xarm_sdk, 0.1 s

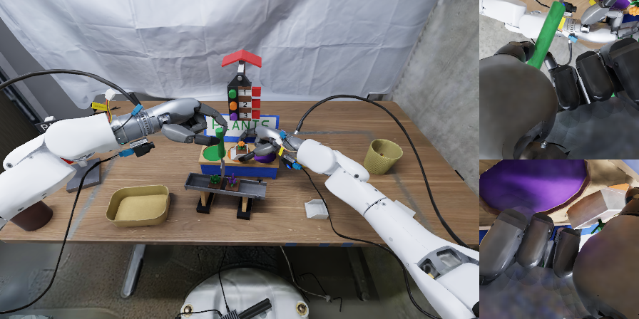R 576 25 86, -4 61 -79, -100 -6 0, 67, tips -79 -127 220, -78 -207 222, -31 -144 124, -10 -148 122, 4 -150 110. L 420 73 285, -24 -82 -53, 96 -28 0, 13, tips -47 149 222, -46 172 223, -23 143 133, -4 147 129, 10 155 118. Camera 42 15 612, 69 3 -73, 3 -100 -1
right.set_servo_cartesian([575.7, 24.8, 86.3, 179.9, 37.5, -86.6])
right.set_gripper_position(598)
right.move_thumb(-78.9, -127.3, 220.5)
right.move_index(-78.3, -207.5, 221.7)
right.move_middle(-31.4, -144.0, 123.9)
right.move_ring(-9.9, -148.0, 121.6)
right.move_little(4.5, -149.5, 110.3)
left.set_servo_cartesian([420.2, 72.8, 284.8, 179.9, 58.2, 73.7])
left.set_gripper_position(121)
left.move_thumb(-47.3, 148.8, 222.2)
left.move_index(-45.7, 171.6, 222.9)
left.move_middle(-22.8, 143.5, 132.9)
left.move_ring(-3.7, 147.4, 129.4)
left.move_little(10.5, 154.5, 117.6)

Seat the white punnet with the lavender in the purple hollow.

right.set_servo_cartesian([574.5, -3.8, 95.2, 179.7, 37.5, -86.4])
right.set_gripper_position(623)
right.move_thumb(-78.6, -128.0, 220.5)
right.move_index(-78.0, -206.9, 221.8)
right.move_middle(-31.4, -143.9, 124.0)
left.set_servo_cartesian([420.2, 72.8, 284.9, 180.0, 58.1, 73.8])
left.set_gripper_position(0)
left.move_thumb(-47.5, 148.7, 222.3)
left.move_index(-46.0, 172.2, 223.2)
left.move_middle(-22.8, 143.4, 133.0)
